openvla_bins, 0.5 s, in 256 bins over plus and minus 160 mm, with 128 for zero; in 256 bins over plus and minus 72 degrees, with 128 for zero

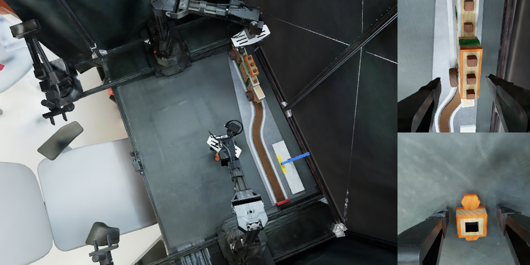R 105 88 1343, -1 20 98, 88 46 -9, 46. L 209 -344 1220, 4 22 97, 93 -37 4, 47. Camera 1349, 1 -20 -98

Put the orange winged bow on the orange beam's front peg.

128 127 128 128 128 128 0 128 128 128 128 128 128 192
